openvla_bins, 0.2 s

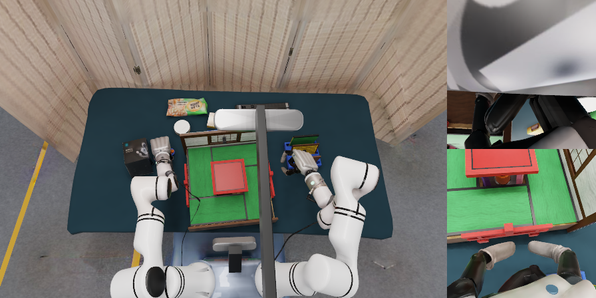R 233 64 1136, -58 24 78, 3 -95 32, 16, tips 14 96 115, 4 116 149, -8 77 94, -25 82 77, -43 75 77. L -245 16 1320, 43 23 87, -30 -88 38, 38, tips 21 92 122, 44 125 143, 34 76 79, 51 74 70, 61 80 51. Camera 1238, 1 -40 -92

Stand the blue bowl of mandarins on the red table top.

128 128 128 128 128 128 55 128 128 128 128 128 128 128 128 128 128 128 128 128 128 128 131 127 108 129 132 133 0 128 128 128 128 128 128 128 128 128 128 128 128 128 128 128
